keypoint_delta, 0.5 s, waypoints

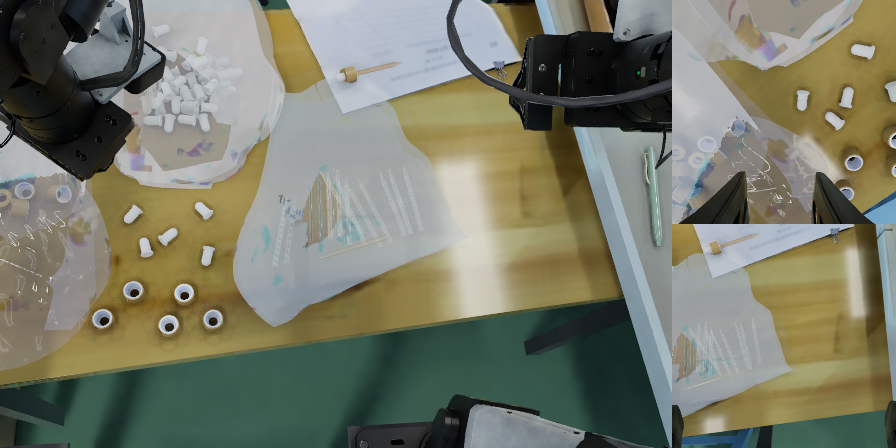R 274 405 298, -2 89 46, 100 -2 7, 98. L -144 557 290, 6 99 15, 84 3 -54, 33. Camera 719, 16 91 38, 99 -17 0

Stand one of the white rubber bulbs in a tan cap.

L529612520480503466504505481
